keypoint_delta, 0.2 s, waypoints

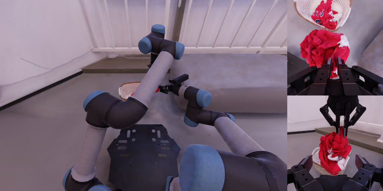R 128 545 619, -53 34 78, 83 1 56, 85. L 77 544 740, 0 100 0, 83 0 56, 10. Camera 1002, -1 73 69, 100 1 0

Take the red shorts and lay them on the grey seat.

R491505513500499501500499501 L500500500492500494508500506
